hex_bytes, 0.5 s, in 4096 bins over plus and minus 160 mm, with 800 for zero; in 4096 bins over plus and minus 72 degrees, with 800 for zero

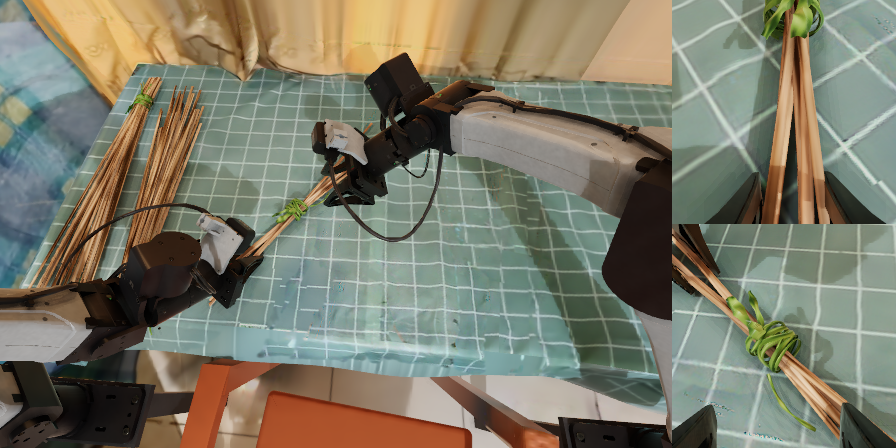R -26 484 310, -76 64 -10, -10 4 99, 61. L -168 544 209, 47 64 60, 78 1 -62, 30. Camera 557, -3 90 44, 100 3 0

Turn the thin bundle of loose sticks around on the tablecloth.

8008088007FC7FE7FA6488117EF7FF80C808801FEF
